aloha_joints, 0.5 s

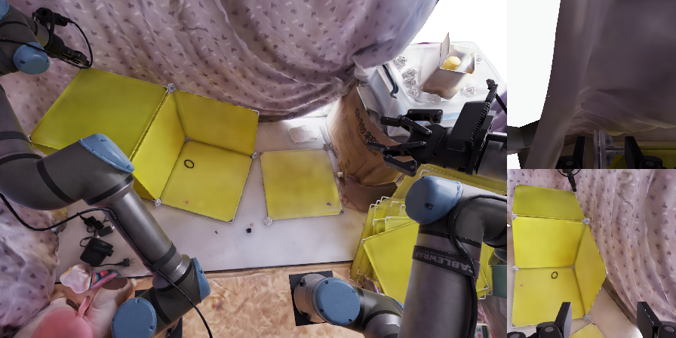R joints -113 -59 -107 -74 142 -70, 332 -324 657, 61 61 -50, 78 -57 25, 60. L joints -60 -139 -35 -79 71 48, 873 527 388, 42 -16 -90, -35 -94 0, 37. Camera 64 -7 1098, 41 -8 -91, -9 -99 5
[-1.039, -2.433, -0.608, -1.375, 1.242, 0.840, 0.42, -1.968, -1.022, -1.866, -1.291, 2.477, -1.219, 0.69]

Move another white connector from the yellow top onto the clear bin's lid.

[-1.038, -2.426, -0.631, -1.357, 1.237, 0.841, 0.00, -1.968, -1.022, -1.866, -1.291, 2.477, -1.219, 0.69]
